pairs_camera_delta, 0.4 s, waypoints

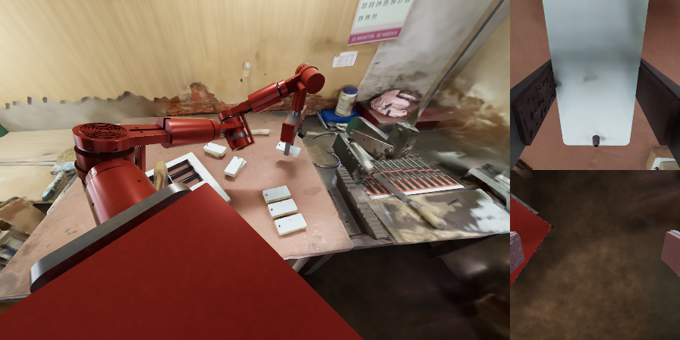R 505 377 221, 12 52 84, 99 3 -16, 94. L 147 -92 725, -1 67 74, -45 66 -60, 48. Base. Head 46 47. Camera 559, 1 -68 -74

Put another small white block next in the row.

R: position x=+0 y=+0 z=+0 | L: position x=-53 y=+60 z=-50 rotation rx=+0.3 ry=-18.3 rz=-20.5 grip=-42 | base forward=+0 left=+0 turn_left=-0.1
